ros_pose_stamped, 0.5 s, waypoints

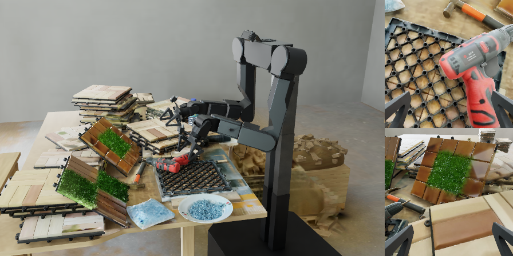R 445 -224 192, 94 2 -35, 2 -100 0, 99. L 434 62 126, 58 6 -81, 17 -98 5, 99. Camera 984 1687 878, -32 -88 -34, -94 34 0
right_pose: {position: {x: 0.4452, y: -0.2238, z: 0.1923}, orientation: {x: -0.822, y: -0.009, z: -0.569, w: 0.006}}
right_gripper: {position: 0.0994}
left_pose: {position: {x: 0.4336, y: 0.0619, z: 0.1260}, orientation: {x: -0.948, y: -0.087, z: -0.305, w: 0.003}}
left_gripper: {position: 0.0993}

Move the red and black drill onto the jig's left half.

left_pose: {position: {x: 0.4143, y: 0.0029, z: 0.1280}, orientation: {x: -0.962, y: -0.090, z: -0.257, w: 0.020}}
